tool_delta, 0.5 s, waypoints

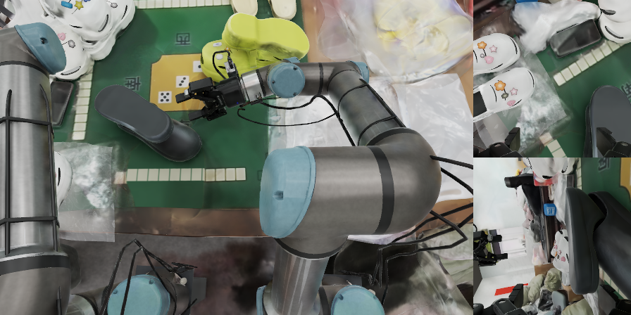R -163 791 411, -95 18 -25, 20 98 -8, 87. L -486 680 370, -1 100 -1, 51 1 86, 88. Camera 975, -2 94 33, 100 2 0

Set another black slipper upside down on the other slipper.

done
